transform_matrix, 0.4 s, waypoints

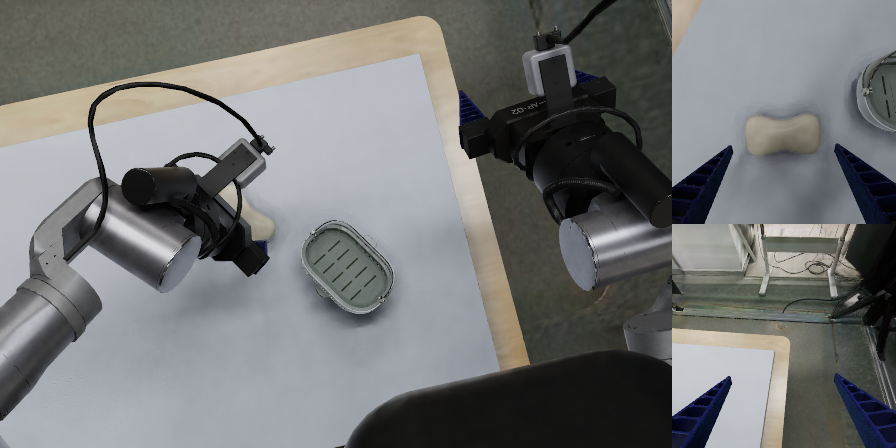R 439 -222 227, 81 11 -58, 12 -99 -2, 103. L 393 119 64, 20 -33 -92, -84 -54 1, 102. Camera 163 38 1125, 18 -4 -98, -22 -98 0
right matrix: 0.579 0.123 0.806 0.439 0.059 -0.992 0.108 -0.222 0.813 -0.015 -0.582 0.227; gripper: 0.103
left matrix: 0.497 -0.843 0.204 0.393 -0.775 -0.537 -0.333 0.119 0.391 0.007 -0.921 0.064; gripper: 0.102

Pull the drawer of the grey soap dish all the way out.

left matrix: 0.508 -0.849 0.146 0.309 -0.814 -0.528 -0.243 0.070 0.283 0.004 -0.959 0.088; gripper: 0.099
